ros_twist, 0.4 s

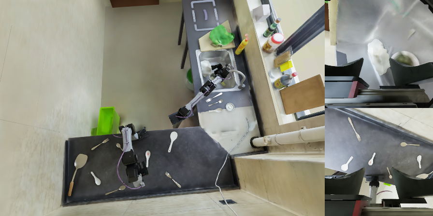R 273 -277 324, 50 -2 -87, -3 -100 0, 87. L -325 793 -58, -83 33 -46, 56 43 -71, 86. Camera 242 -78 1632, -23 11 -97, 42 91 0

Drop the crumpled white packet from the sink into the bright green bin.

right_twist: {linear: {x: 0.000, y: 0.000, z: 0.000}, angular: {x: 0.00, y: 0.00, z: 0.00}}
right_gripper: {position: 0.087}
left_twist: {linear: {x: 0.001, y: -0.001, z: -0.001}, angular: {x: 0.00, y: 0.00, z: 0.00}}
left_gripper: {position: 0.087}
